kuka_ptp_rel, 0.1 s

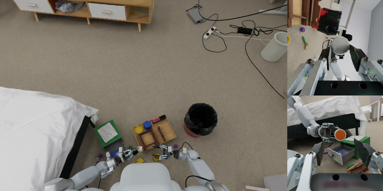R joints -58 53 -3 69 49 30 -73, 316 -62 261, 15 98 10, 97 -13 -19, 62. L joints 41 -37 48 -86 -128 18 46, 330 43 255, 43 -90 -2, 23 8 97, 38. Camera 46 -5 1562, 50 0 -87, -3 -100 -1

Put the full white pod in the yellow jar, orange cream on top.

R: PTP_REL {A1 0.00, A2 0.00, A3 0.00, A4 0.00, A5 0.00, A6 0.06, A7 0.05}
R: GRIP(61.7)
L: PTP_REL {A1 0.07, A2 -0.83, A3 0.06, A4 0.99, A5 0.31, A6 0.63, A7 1.40}
L: GRIP(0.0)
